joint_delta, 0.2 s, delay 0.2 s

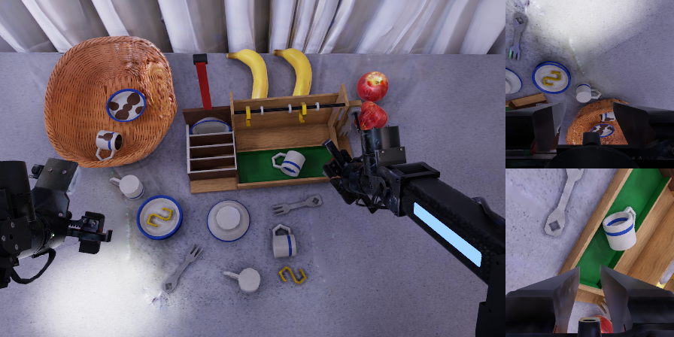R joints 4 112 66 -17 -12 61, 437 -179 84, 42 26 -87, 70 52 50, 22. L joints 8 88 67 -48 5 21, 341 289 200, 35 -2 -94, 22 97 7, 62. Camera 156 18 804, 40 -5 -92, -9 -100 1

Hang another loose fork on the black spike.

R521667748153433751501 L500500500500500500501
